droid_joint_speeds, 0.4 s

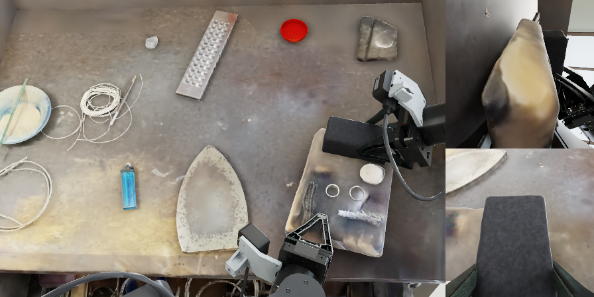R joints 6 133 103 -42 -54 -57, 480 -126 76, 10 82 -56, 96 -23 -16, 48. L joints -58 121 47 56 -36 -102, 338 -44 54, 90 -33 -26, 25 -9 96, 36. Camera 16 15 882, 48 9 -87, 5 -100 -8

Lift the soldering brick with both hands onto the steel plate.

[0.00, 0.00, -0.01, 0.03, -0.01, 0.00, 0.96, 0.01, 0.02, 0.08, -0.05, 0.01, 0.00, 0.69]
